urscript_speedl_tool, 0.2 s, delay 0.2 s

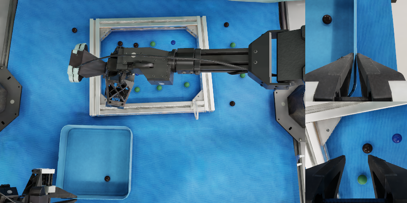R -78 726 205, -21 98 3, 12 0 99, 28. L -184 730 -96, 73 68 -1, -2 0 -100, 3. Camera 791, 3 98 21, 100 -3 0

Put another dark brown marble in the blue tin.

speedl(in_tool([0.001, 0.012, 0.005, 0.00, 0.00, 0.00]), a=5) # right
rq_move(143) # right
speedl(in_tool([0.000, 0.000, 0.000, 0.00, 0.00, 0.00]), a=5) # left
rq_move(255) # left
